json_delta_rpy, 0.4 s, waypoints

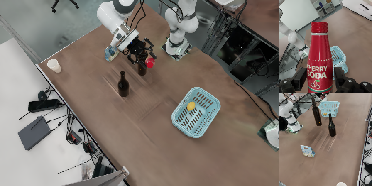R 485 176 492, -15 87 -46, 87 -11 -48, 54. Camera 867 509 1268, -26 -29 -92, -74 67 0

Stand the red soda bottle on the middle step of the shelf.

{"arm": {"position": {"x": 31.3, "y": -114.4, "z": -40.5}, "rotation": {"roll": 18.1, "pitch": -16.4, "yaw": 15.0}, "grip": 0.21}}
